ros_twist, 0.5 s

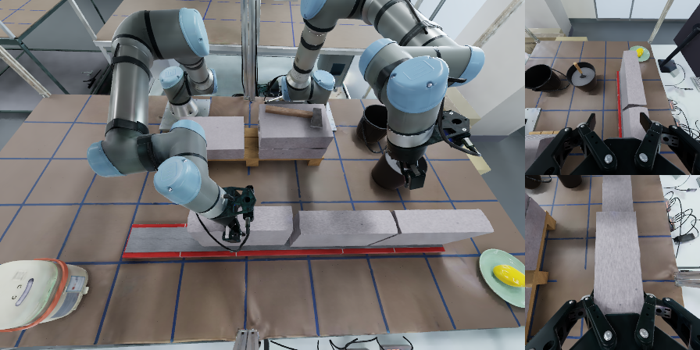R 710 -18 234, -2 34 -94, 100 1 -2, 77. L 623 425 386, 2 51 -86, 100 0 2, 88. Camera 890 13 829, -50 5 -86, 3 100 4

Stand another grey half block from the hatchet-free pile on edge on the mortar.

right_twist: {linear: {x: 0.000, y: 0.000, z: 0.002}, angular: {x: 0.00, y: 0.00, z: 0.00}}
right_gripper: {position: 0.051}
left_twist: {linear: {x: 0.000, y: 0.000, z: 0.000}, angular: {x: 0.00, y: 0.00, z: 0.00}}
left_gripper: {position: 0.089}
